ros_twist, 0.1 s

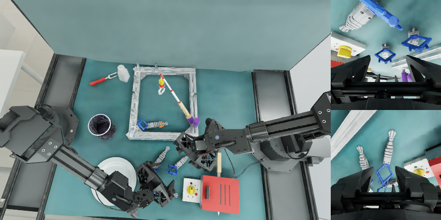R -82 -96 88, -7 22 -97, -61 -78 -13, 43. L -151 -20 69, 40 -40 -82, 72 69 2, 71. Camera -175 -21 802, 36 2 -93, 7 -100 1

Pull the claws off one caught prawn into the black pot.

right_twist: {linear: {x: -0.015, y: 0.001, z: -0.023}, angular: {x: 0.00, y: 0.18, z: -0.11}}
right_gripper: {position: 0.044}
left_twist: {linear: {x: -0.003, y: 0.004, z: 0.004}, angular: {x: 0.00, y: 0.00, z: 0.00}}
left_gripper: {position: 0.071}
